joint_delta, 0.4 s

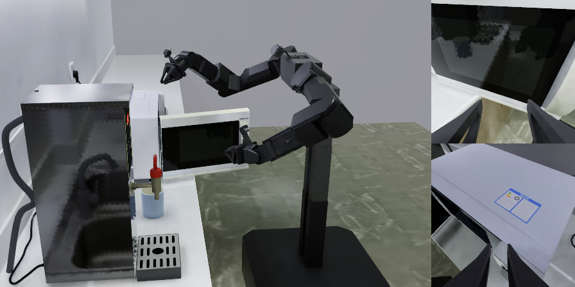R joints -59 35 35 -93 -64 0 66, 687 -159 328, 65 54 -53, 62 -78 -3, 20. L joints 37 -84 -78 112 55 -18 25, 425 259 143, 54 -82 -20, -83 -55 3, 54. Torso joints 80. Base. Camera 645 1984 808, -8 -94 -34, -100 9 0

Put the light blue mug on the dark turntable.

R557526465391460514455500 L493504500517604656447499 B500500500
